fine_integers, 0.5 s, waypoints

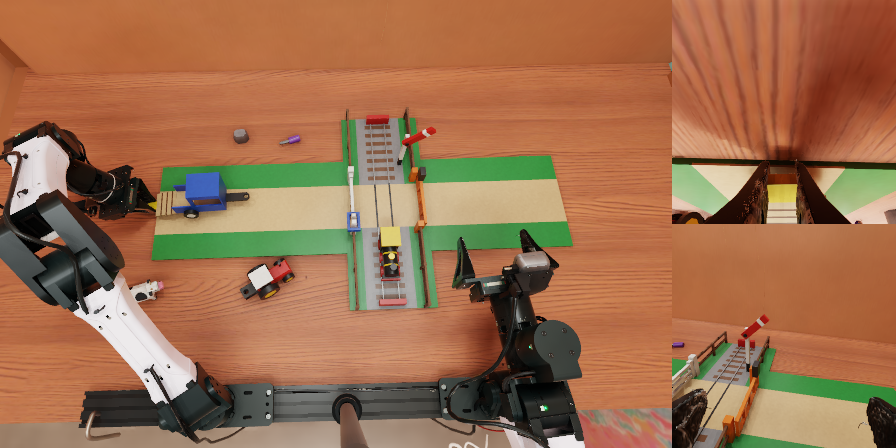R 245 -226 183, 99 9 -5, 9 -99 5, 96. L 392 422 20, 1 -42 -91, 100 3 0, 18. Camera 61 35 795, 34 -1 -94, -3 -100 0
24454,-22614,18258,-22463,-1531,-21480,9608,39201,42186,2034,19512,20128,-4248,1796

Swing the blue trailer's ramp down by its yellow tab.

24454,-22614,18269,-22445,-1519,-21489,9607,38474,41777,2276,20325,20666,-3322,544
